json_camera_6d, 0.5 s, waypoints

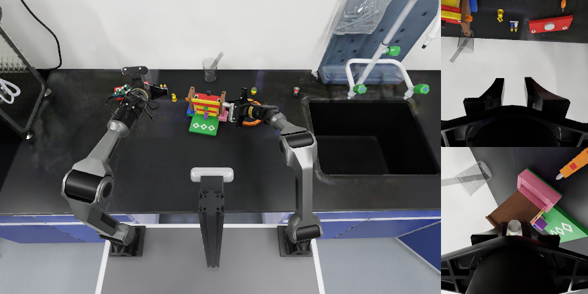R 40 -180 1178, -68 -27 68, -13 96 26, 19. L -263 -209 967, -6 -40 91, -100 7 -4, 29. Camera 1038, 2 -50 -87
{"right": {"position": [0.040, -0.180, 1.178], "rotation": [0.719, -0.093, 0.689, -0.126, 0.957, 0.261], "gripper": 0.019}, "left": {"position": [-0.263, -0.209, 0.967], "rotation": [0.045, 0.912, 0.408, -0.997, 0.067, -0.039], "gripper": 0.029}}

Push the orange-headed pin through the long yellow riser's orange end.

{"right": {"position": [0.040, -0.180, 1.178], "rotation": [0.717, -0.087, 0.691, -0.132, 0.957, 0.257], "gripper": 0.000}, "left": {"position": [-0.243, -0.221, 1.024], "rotation": [0.052, 0.906, 0.421, -0.997, 0.022, 0.075], "gripper": 0.035}}
